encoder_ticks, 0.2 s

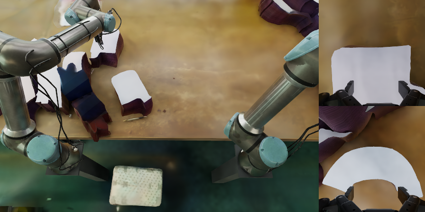R joints 46 -68 92 -114 -90 -93, 532 -808 150, 0 0 -100, -75 66 0, 87. L joints 67 -60 83 -114 -90 -106, 676 328 132, 1 0 -100, -99 11 -1, 88. Camera -194 -20 1095, 41 2 -91, 1 -100 -1
2567,1269,3100,746,1024,990,87,2811,1367,2989,757,1026,837,88

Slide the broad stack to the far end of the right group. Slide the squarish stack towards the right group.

2701,1289,3073,753,1024,1035,87,2811,1367,2989,757,1026,838,88
